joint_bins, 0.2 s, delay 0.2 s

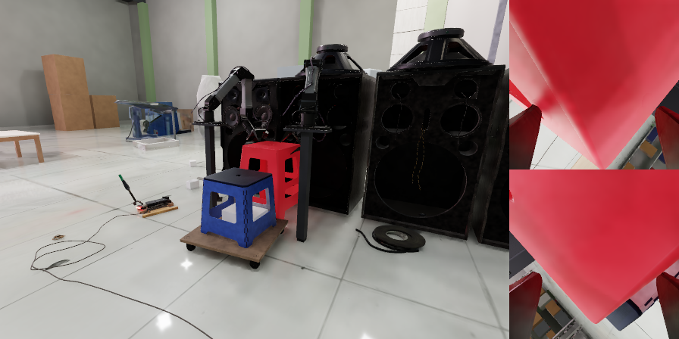R joints 20 134 47 -1 -45 9, 193 -113 446, -21 68 -70, 11 -70 -71, 87. L joints -20 136 46 6 47 -10, 196 107 438, -18 -71 -68, -14 -66 74, 87. Camera -1141 -804 684, 80 55 -24, 57 -82 0

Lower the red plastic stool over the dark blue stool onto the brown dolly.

128 129 129 126 128 128 255 128 128 128 129 127 128 255
